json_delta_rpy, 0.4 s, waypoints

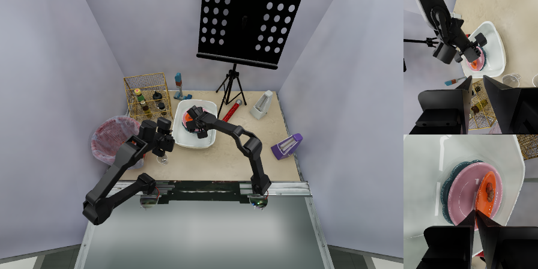R 395 33 85, 55 15 -82, 79 20 57, 1. L 217 168 263, 67 -42 -61, -55 27 -79, 20. Camera -166 13 950, 48 0 -88, 0 -100 0

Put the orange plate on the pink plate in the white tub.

{"right": {"position": {"x": -10.0, "y": -2.0, "z": -30.0}, "rotation": {"roll": -2.2, "pitch": 9.1, "yaw": -0.2}, "grip": 0.00}, "left": {"position": {"x": -0.3, "y": -0.1, "z": -0.6}, "rotation": {"roll": 0.0, "pitch": -0.1, "yaw": 0.0}, "grip": 0.25}}
